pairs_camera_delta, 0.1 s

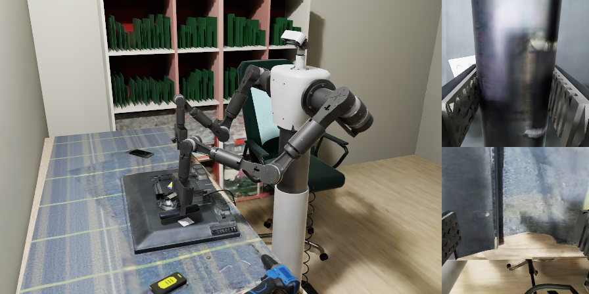R -229 17 2236, -2 94 33, -34 -32 89, 80. L -170 265 1635, -11 94 33, -44 -35 83, 41. Camera 903, 0 -94 -34

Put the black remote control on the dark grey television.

R: position x=+0 y=+0 z=+0 | L: position x=-4 y=-4 z=+18 rotation rx=-1.8 ry=+1.0 rz=-0.8 grip=-13
